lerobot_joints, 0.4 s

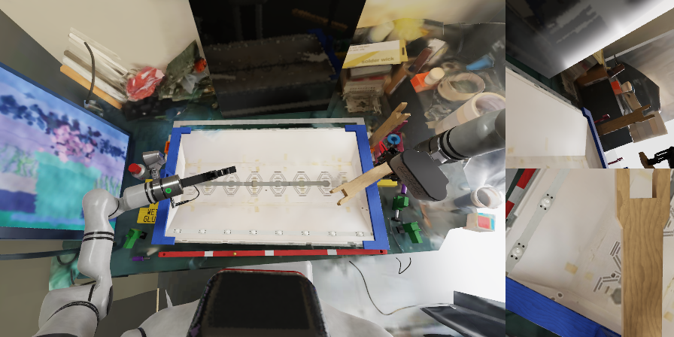R joints 35 65 -92 -91 -104 -103 86, 348 -326 193, 13 7 -99, 86 48 15, 32. L joints -7 -104 83 70 68 79 -154, 349 101 187, 35 -92 -20, -30 -31 90, 41. Camera 146 -4 750, 35 6 -94, 2 -100 -6
{"right_j1.pos": 34.9, "right_j2.pos": 64.9, "right_j3.pos": -91.7, "right_j4.pos": -90.8, "right_j5.pos": -103.8, "right_j6.pos": -103.1, "right_j7.pos": 86.4, "right_grip.pos": 48, "left_j1.pos": -7.0, "left_j2.pos": -103.7, "left_j3.pos": 82.7, "left_j4.pos": 70.2, "left_j5.pos": 68.4, "left_j6.pos": 78.5, "left_j7.pos": -154.4, "left_grip.pos": 63}

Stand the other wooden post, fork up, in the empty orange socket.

{"right_j1.pos": 49.1, "right_j2.pos": 78.7, "right_j3.pos": -97.5, "right_j4.pos": -99.6, "right_j5.pos": -109.8, "right_j6.pos": -107.4, "right_j7.pos": 134.9, "right_grip.pos": 0, "left_j1.pos": -7.2, "left_j2.pos": -104.5, "left_j3.pos": 82.7, "left_j4.pos": 69.5, "left_j5.pos": 68.1, "left_j6.pos": 78.7, "left_j7.pos": -154.3, "left_grip.pos": 61}
